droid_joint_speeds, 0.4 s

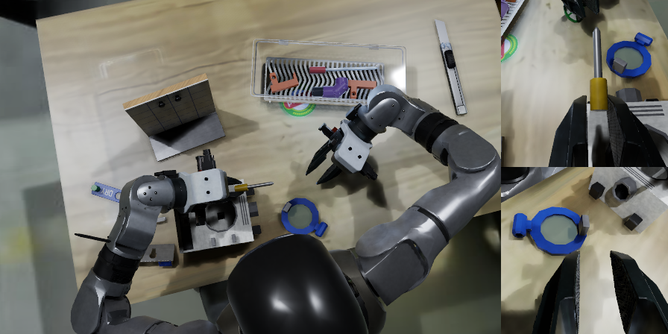R joints -35 -80 60 11 44 -52 72, 163 -145 72, -24 82 -52, 88 41 24, 21. L joints -49 49 -40 -18 -28 27 -67, 202 -10 98, -25 -79 -56, -94 32 -4, 12. Camera 100 19 931, 15 -8 -99, -46 -89 0

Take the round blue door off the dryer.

[0.11, -0.05, -0.06, 0.12, -0.02, -0.26, -0.09, 0.74, -0.18, -0.27, -0.16, 0.14, 0.09, 0.14, 0.09, 1.00]
